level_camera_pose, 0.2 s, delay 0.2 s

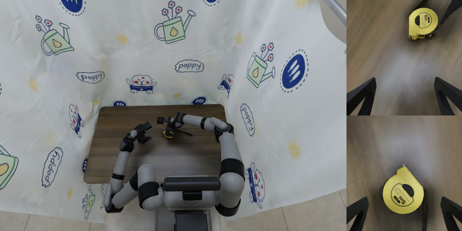R -54 1125 583, -35 94 6, 19 0 98, 89. L -190 1088 538, 51 75 41, 50 12 -85, 70. Camera 1207, -2 85 53, 100 2 0
R487781396465594506519500598089 L452772384551575541550512415070

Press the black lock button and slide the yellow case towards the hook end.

R488778396466594506520500598090 L452772384551575542551513415072
